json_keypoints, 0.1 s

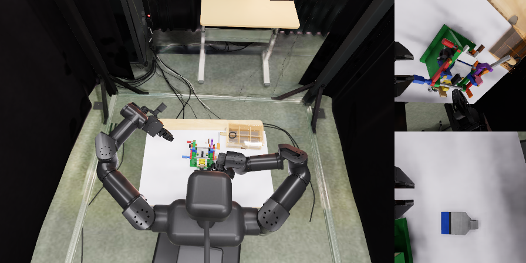R 298 -92 77, 8 -2 -100, 23 97 0, 13. L 460 198 192, -31 -74 -60, -72 -24 65, 20. Camera -88 36 1337, 46 1 -89, 3 -100 1
{"right": {"points": [289.0, -89.4, 196.2, 294.1, -108.3, 76.7, 301.9, -76.0, 76.5]}, "left": {"points": [496.9, 286.5, 263.8, 445.8, 193.3, 204.6, 474.4, 202.7, 178.5]}}

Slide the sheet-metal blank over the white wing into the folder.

{"right": {"points": [241.5, -44.8, 193.6, 241.8, -61.6, 73.7, 248.7, -29.6, 73.7]}, "left": {"points": [496.8, 286.5, 263.8, 446.1, 193.4, 204.2, 474.1, 202.7, 178.7]}}
